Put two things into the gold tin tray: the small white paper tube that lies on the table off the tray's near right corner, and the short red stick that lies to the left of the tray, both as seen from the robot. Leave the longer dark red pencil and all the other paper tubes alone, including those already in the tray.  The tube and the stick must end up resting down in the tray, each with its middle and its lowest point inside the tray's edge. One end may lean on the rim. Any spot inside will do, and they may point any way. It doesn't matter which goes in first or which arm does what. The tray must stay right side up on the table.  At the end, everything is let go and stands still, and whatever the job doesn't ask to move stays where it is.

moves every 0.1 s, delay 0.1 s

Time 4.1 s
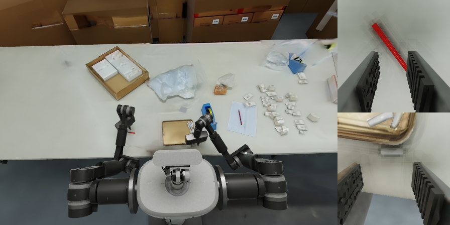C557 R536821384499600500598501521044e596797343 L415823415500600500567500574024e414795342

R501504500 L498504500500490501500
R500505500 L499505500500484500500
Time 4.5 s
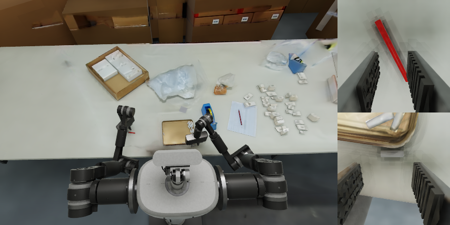C557 R536823384499600500598501521044e597797343 L414824414499600500552500585024e414796341

R502503501 L502503500500490499500e487502500
R501503500 L498503500500491500500
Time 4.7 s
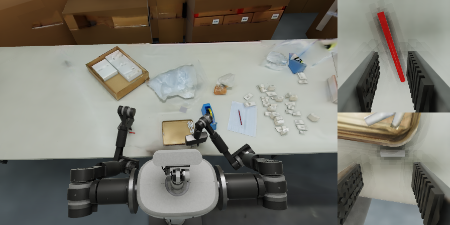C557 R536824384499600500598501522044e599797343 L415825414500600500542500591024e414796341

R501503500 L498503500500488500500
R500503500 L501503500500489500500e495501500
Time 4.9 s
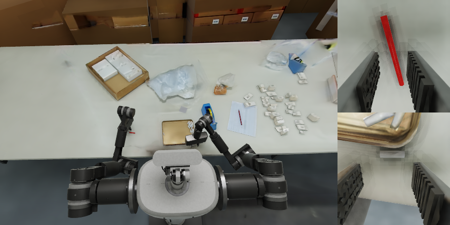C557 R536824384499600500598501522044e599797343 L414826414500600500535500594024e413796341

R500502500e507496505 L501502500500494500500e487502501
R500502499e509496506 L499501500500495500500
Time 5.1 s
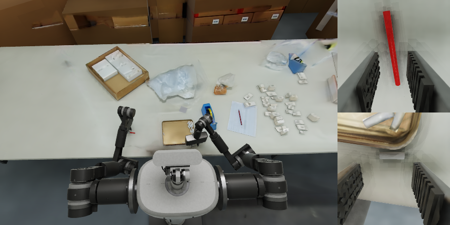C557 R536825383499600500598501522044e600797344 L415826414500600500527500596024e412796341

R502502501 L499502500500492500500
R501502501 L501503500500492500500
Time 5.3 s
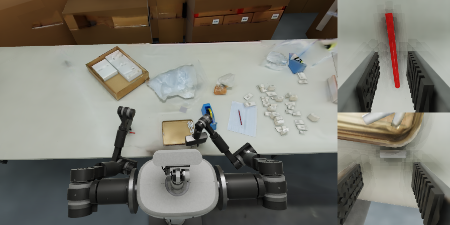C557 R536826383499600500598501522044e601796344 L415827414500600500523500597024e411796341

R500503500 L501502499500491500500e491501500
L500501499500495500500e485501501
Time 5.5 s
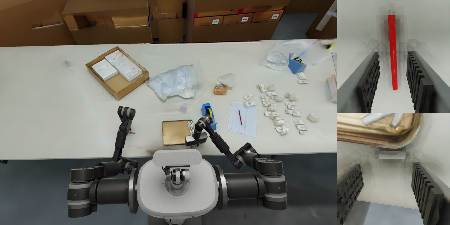C557 R536826384499600500598501522044e602796344 L415827414500600500516500599024e411797340

R501501500e506497504 L497502500
R501502500e507496505 L499502500
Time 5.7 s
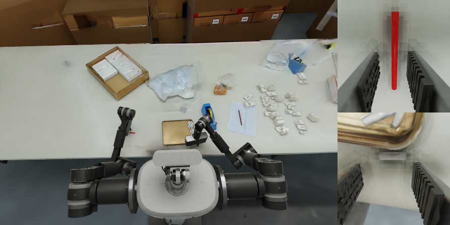C557 R536826383499600499598501522044e602796345 L415827414500600500513500599024e409797340

R502502501 L500503500
R501502500 L500503500e487500501
